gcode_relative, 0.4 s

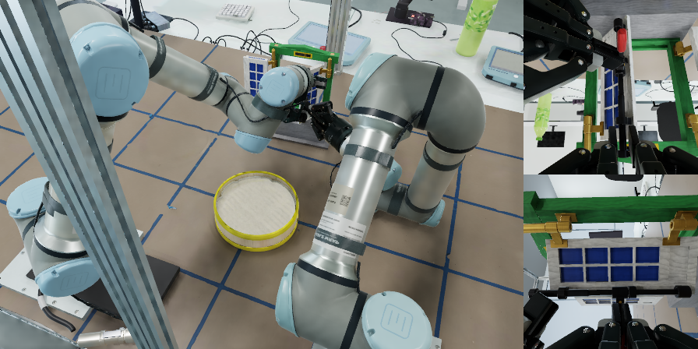R 576 -37 169, 56 83 0, 0 0 -100, 6. L 587 -23 256, 86 5 -50, -6 100 0, 15. Camera -367 -279 928, 63 26 -73, 37 -93 0

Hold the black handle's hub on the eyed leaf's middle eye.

T1 G91 G1 X0.0 Y0.0 Z0.0 A0.0 B0.0 C0.0 S0.0
T2 G91 G1 X-44.5 Y19.6 Z36.2 A-0.5 B5.4 C0.1 S14.7
